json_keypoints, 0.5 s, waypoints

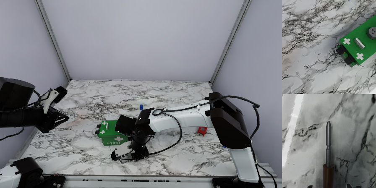R 117 21 24, -6 17 -98, 94 35 0, 32. L 163 286 236, 59 -39 -71, -54 -84 0, 18. Camera -175 -1 643, 76 0 -65, 1 -100 1
{"right": {"points": [125.1, 0.6, 141.9, 93.1, 11.5, 23.9, 141.8, 29.5, 23.8]}, "left": {"points": [91.9, 332.7, 321.3, 152.2, 270.4, 236.1, 173.0, 302.6, 235.9]}}

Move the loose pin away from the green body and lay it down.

{"right": {"points": [123.9, -0.4, 134.1, 91.9, 11.2, 16.2, 140.1, 28.4, 16.0]}, "left": {"points": [92.1, 333.5, 321.4, 152.1, 270.8, 236.3, 173.4, 303.4, 236.1]}}
